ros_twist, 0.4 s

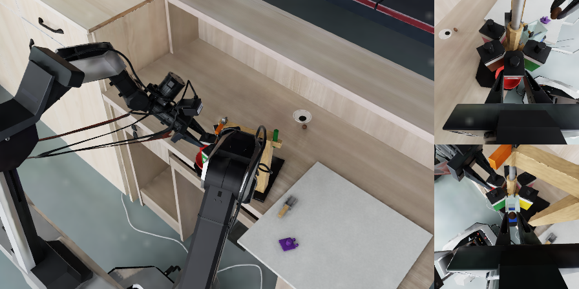R 426 -98 175, 51 64 -58, 78 -63 0, 14. L 459 28 135, 30 -76 -57, -93 -38 2, 34. Camera -151 -547 1073, 50 43 -75, 65 -76 0

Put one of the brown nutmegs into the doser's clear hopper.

right_twist: {linear: {x: 0.018, y: 0.023, z: -0.007}, angular: {x: 0.00, y: 0.00, z: 0.00}}
right_gripper: {position: 0.008}
left_twist: {linear: {x: 0.000, y: 0.000, z: 0.000}, angular: {x: 0.00, y: 0.00, z: 0.00}}
left_gripper: {position: 0.000}
